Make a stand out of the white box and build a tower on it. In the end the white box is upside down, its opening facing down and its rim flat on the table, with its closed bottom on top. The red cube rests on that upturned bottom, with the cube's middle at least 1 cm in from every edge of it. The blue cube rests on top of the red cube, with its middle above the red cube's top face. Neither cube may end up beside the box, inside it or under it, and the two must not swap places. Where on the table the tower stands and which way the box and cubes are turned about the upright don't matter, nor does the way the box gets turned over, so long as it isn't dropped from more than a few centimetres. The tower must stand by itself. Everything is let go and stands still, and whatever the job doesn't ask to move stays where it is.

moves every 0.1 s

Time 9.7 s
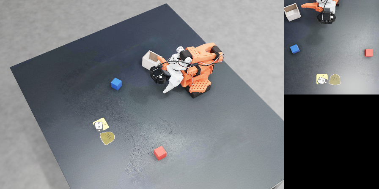C554 R517749439459589481545501411115

R497499503501504498500
R492496506501509497500
R488493511501514496500
R486492515501517495500
R486493517501518494500
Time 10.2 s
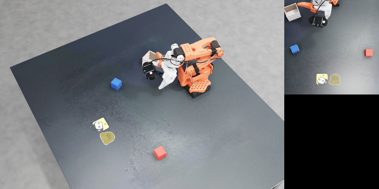C554 R513748443465593490530500404115

R486493518501518493500
R487494519500518493494
R488495520500518494494
R490496521500518494490
R491497522499518494493
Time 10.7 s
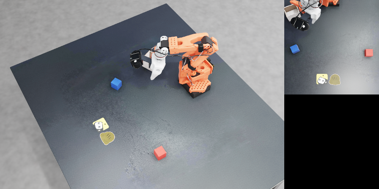C554 R507746453478597500495499400106

R493498523499518493489
R494498524499518493492
R496498525498518493486
R498498524498517494490
R498498516499510497494
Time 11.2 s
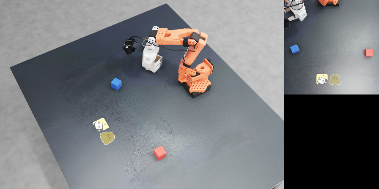C554 R505745464491600502466499406089

R499499514499508497491
R501499515499510496492
R501499514499509497494
R501499512499508498500
R501499509499506499500
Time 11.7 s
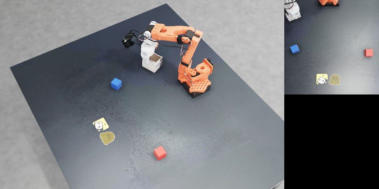C554 R505745470496600501453499412080

R500499508500504499495
R501499509499505499495
R502499509499506499500
R501499509499506499500
R501499508499505499500
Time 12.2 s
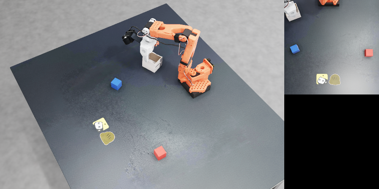C554 R506745473499600499447499415075

R501499505
R501499503
R501499503
R501499503
R501499503
hold
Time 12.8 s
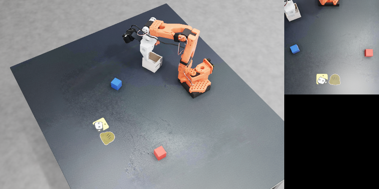C554 R506745474499600499445499416075

hold
hold
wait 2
R500513500500502500500
R500525499500503500500
R502518498499503499500
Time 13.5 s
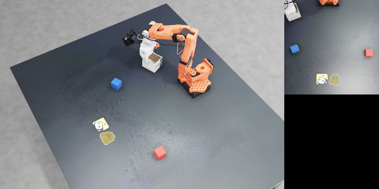C554 R506750474499600500443499418075

R502515499
R500518500
R502516499
R501507500500500500460
R500502500500500500460
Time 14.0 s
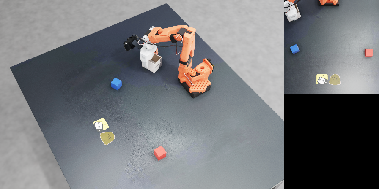C554 R506756474499600500442499418057

R500501500500500500460
R500501499500500500460
R500501499500500500460
R500501499500500500460
R500494499501500501490
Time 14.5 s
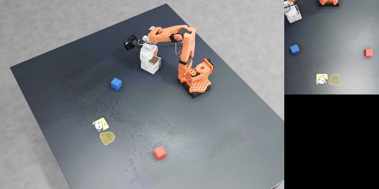C554 R506756474499600500442499419052

R500488500502500503490
R499484500503500505490
R499483500503500505490
R500490500
R499496500
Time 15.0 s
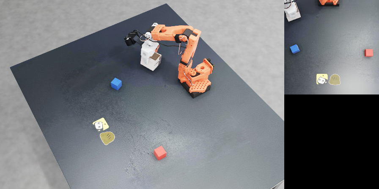C554 R506751474494600503442498419052

R499498500
R499498500
hold
hold
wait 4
R498498501502499504490
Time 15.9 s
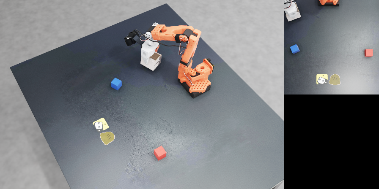C554 R506750474493600503442498419052

R496497502505499508490
R493497503507498513490
R492496503509497515490
R492496503510497516490
R492496503510497516490
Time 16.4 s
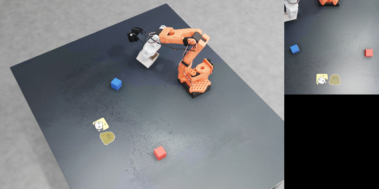C554 R502748476468593517443496418052

R492497503510497515490
R491497503510496516490
R491498502511496516490
R491499502511497516490
R492500502510497515490
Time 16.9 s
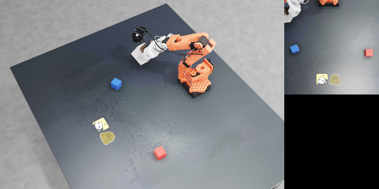C554 R498747478441574532447495415052

R492501502511497515490
R491503502511497515490
R492505501510497514490
R493507501510497513490
R493508501510498513490
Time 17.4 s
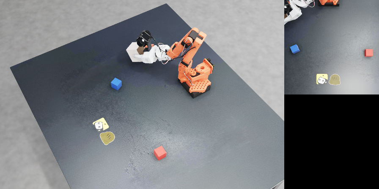C554 R493746480422546542451496413052

R494510500509498512490
R495511500509498511490
R496512500507499508490
R497514499504499505490
R498508499503499502520
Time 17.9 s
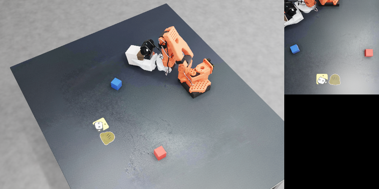C554 R491752481415524546452498412052

R499503499501499500520
R500502498500499499517
R500502498
hold
R500501498
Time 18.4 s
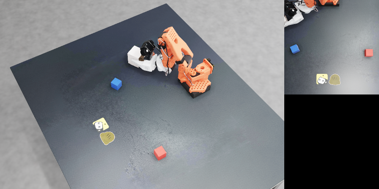C554 R491752481414524546453498412071

hold
R502501498498499496500
R504501496495499492500
R504498496493499489507
R505497496491500486507
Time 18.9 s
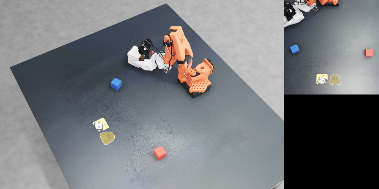C554 R492753479419541542453499412075

R504495497491500485506
R503495497491500485500
R501495499492500486500
R499494500492500486500
R498494501492500486500
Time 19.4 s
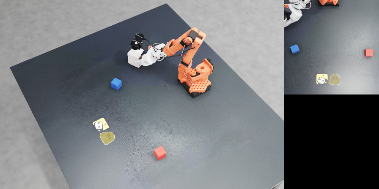C554 R494753478438572532453499411079

R498494501492500486500
R497496501492500486500
R496497502492501486500
R498500501491501484500
R497500502491501484500
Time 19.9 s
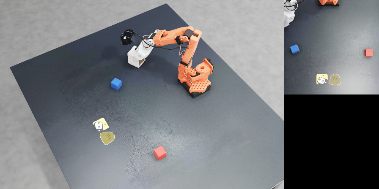C554 R493752479462590519453499412079

R497501501491500484500
R497500501492500485500
R497501501492501485500
R498502501491501484500
R499502501492500484500
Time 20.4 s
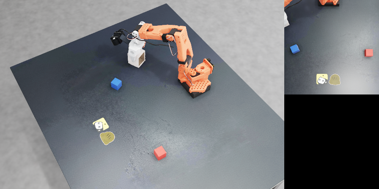C554 R492753479492600503453499412079

R498503501492500485500
R498502501493501487500
R499501501495501490500
R499500501498501496500
hold
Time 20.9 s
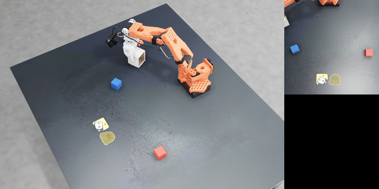C554 R492754479510599494453499412079

hold
hold
R500500500500501500460
R500500500500500500460
R500500500500500500460
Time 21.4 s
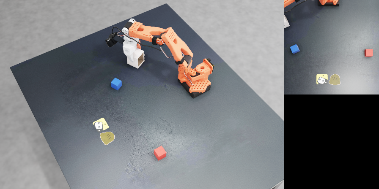C554 R492753479509599494452499412053

R500500499500500500460
R501501500500500499460
R500500500500500500460
R500492499502500504490
R499484499504499508490
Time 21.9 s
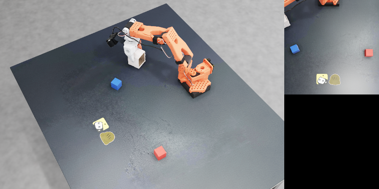C554 R492752479508600495452499412053

R493478493507495514490
R489475487508492516490
R488477482507490516490
R487480481506489516490
R488484478505488515490
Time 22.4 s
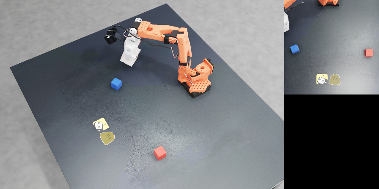C554 R487741471480598506467499406053

R488488477505488516490
R490492476504488516490
R491494476503488516490
R492495474503488516490
R493496473502487515490
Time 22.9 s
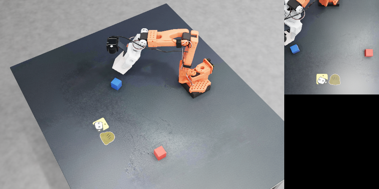C554 R481738457452588504490498401053

R494497473502487515490
R496498473501488516490
R497499473500488516490
R498499473499488516490
R500500472499487515490
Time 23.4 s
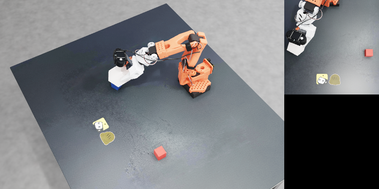C554 R479738442430571490513498401053

R501500471498487515490
R503500472497488516490
R504501473497488516490
R505503473496488515490
R506506474496488515490
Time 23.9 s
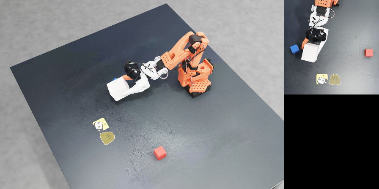C554 R481738427417545468535498406053

R508514476495489514490
R508517478495490514490
R506512488497494507490
R503513495498497505490
R502515495497498507490
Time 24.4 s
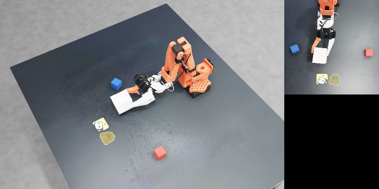C554 R484746420415527455546498411053

R503516495498498505490
R500509496497498506490
R500507497498499505490
R500506497499499504490
R499505498499499503490
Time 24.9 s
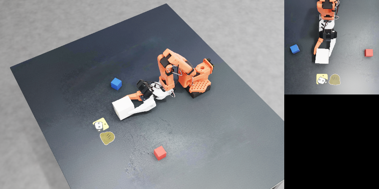C554 R485752418415520452549498413053

R499505499499500503490
R499505499499500503490
R500506499499500503490
R500504499
R500502499
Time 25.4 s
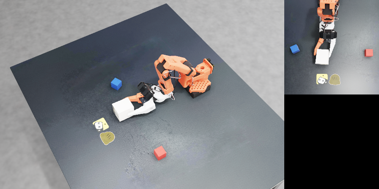C554 R484754418414515452549498413053

hold
hold
hold
R500501499501500500519
R500501500501500500519
R500500500500500500516
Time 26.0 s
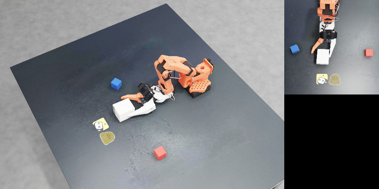C554 R484754418414516451549499413068

hold
hold
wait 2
R502495499502499496500
R503491499505499492500
R505486499507498489500
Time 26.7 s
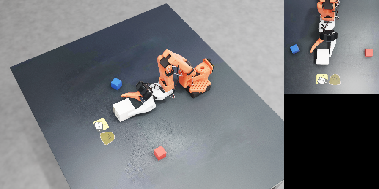C554 R485752418416526452550499413071

R507485499508498485500
R506482500508499485500
R506483501508499485500
R506486494506498485500
R507488486504497484500
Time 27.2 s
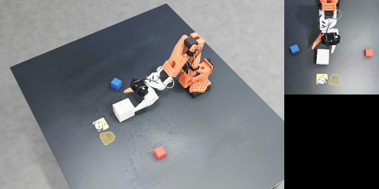C554 R489747416432560457552498415071

R508491476501496484494
R509494468499496484494
R513499467499496485492
R515503468500496486495
R512503475501497489500
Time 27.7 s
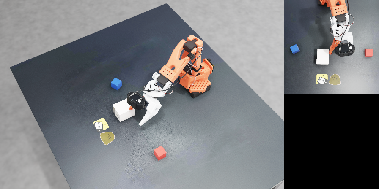C554 R495745401454575453556484419062

R514503476502498489500
R518505473503498487500
R518504473503498489500
R519504475504498490493
R521504477504498491493
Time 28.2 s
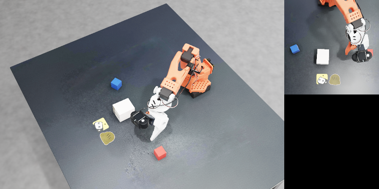C554 R504747389472585456556478420059

R518504481504499492495
R514503485503499494500
R509502490502500497500
R508502493502500497500
R508502493502501497500
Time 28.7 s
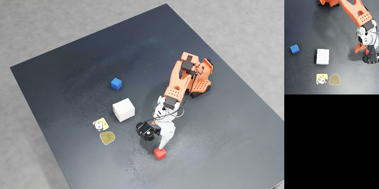C554 R511749381481590461555477420054

R508502493502500497500
R507502495
R506501495501500498500
R506501496
R506501495501501498500
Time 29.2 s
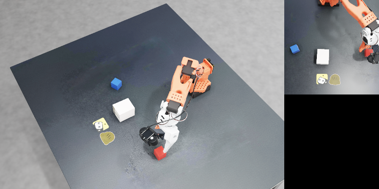C554 R514750379485592464555477420054

R506502496502501498500
R503501498
hold
hold
hold
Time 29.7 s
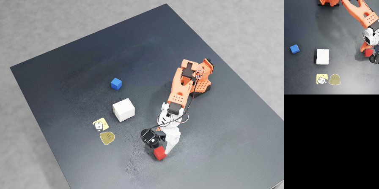C554 R515750378486592465555478419054

R499510498503501498500
R498520496506502497500
R497523497506502497500
R496519498504501498500
R497510499502501499460
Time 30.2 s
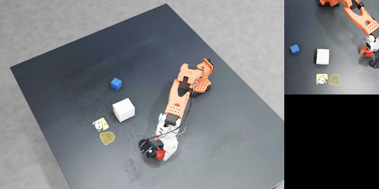C554 R515759376489596473553483417048

R498502500500501500460
R499499500500500500460
R499499500500501500470
R498499500500501500470
R498500500500501500470
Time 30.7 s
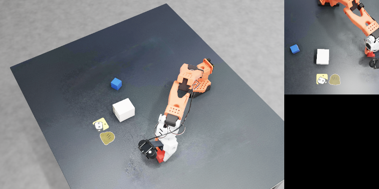C554 R515759376489596473553483417030

R499490500499500501490
R500480500497500501490
R499474499496500502490
R499475500496500501490
R499486500
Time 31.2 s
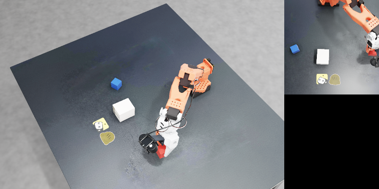C554 R515752377488595471553481417030

R499493499
hold
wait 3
R489496508501504500490
R478493515501509500490
R472490520500512500490
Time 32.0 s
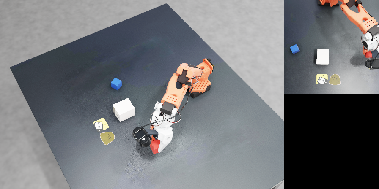C554 R509748380485594471545480413030

R474491522501511500490
R475491523501510500490
R476492525500511500490
R477492526500511500490
R477493526501511500490
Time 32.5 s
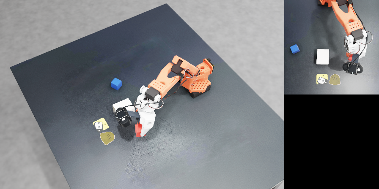C554 R496744393480595477525482405030

R479494527500511500490
R481496530501511500490
R482497530501511500490
R483497530500512500490
R486498529500511501490
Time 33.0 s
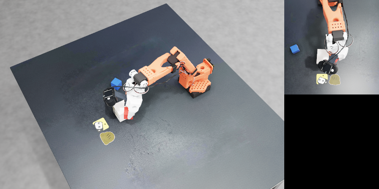C554 R487743409477596484503484401030

R488499525500509501490
R492500518500507500490
R494502514500505501490
R494504512500504501490
R495504511500503500490
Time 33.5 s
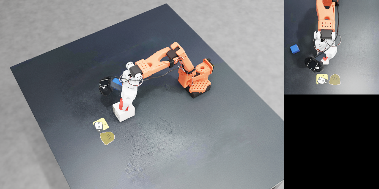C554 R483744417476596487492485402030

R496503508500503501490
R497502507
R498503504
R498505501
R499506501
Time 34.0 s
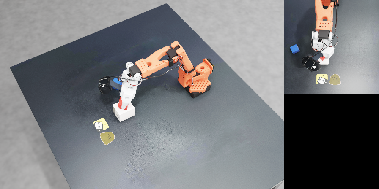C554 R483746419475596487490484402030

R499506501
R499503501
R499502501
hold
hold
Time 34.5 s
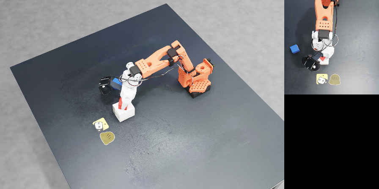C554 R482747419474596487490484402030

hold
hold
hold
hold
hold
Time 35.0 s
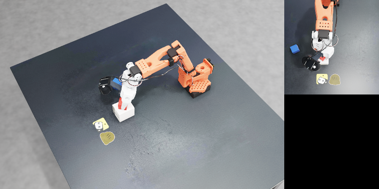C554 R482747419474596486490483402030

hold
R500500500500501500519
R500500500500501500519
R500500500500500500515
hold
hold
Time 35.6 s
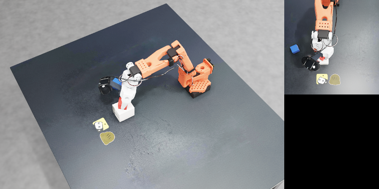C554 R482747420474596487490483402047

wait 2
R502489497
R503478495500498500500
R499472503499501501500
R496471512499505503500
R490483522498510504500
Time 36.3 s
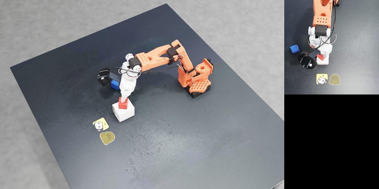C554 R482738423474596488485484402047

R485494530498515505500
R490498520499510503500
R492503519499509502500
R490508526499512503500
R493507524499511502500
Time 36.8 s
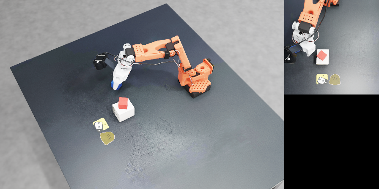C554 R476740436469595493466482408047

R496508517499508503505
R496512517499508503505
R497513517500507501500
R497509512500506502500
R498506508500504501500
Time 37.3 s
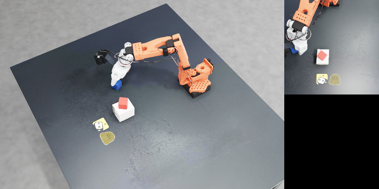C554 R474746444464593496456479412052

R499505507500503501500
R499505507500503501500
R500506507500503500500
R499505505500503501500
R499505505
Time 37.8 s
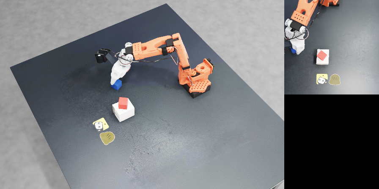C554 R473748447462593497453478414052

R500505505500502500500
R500505505500503500500
R500503503
hold
hold
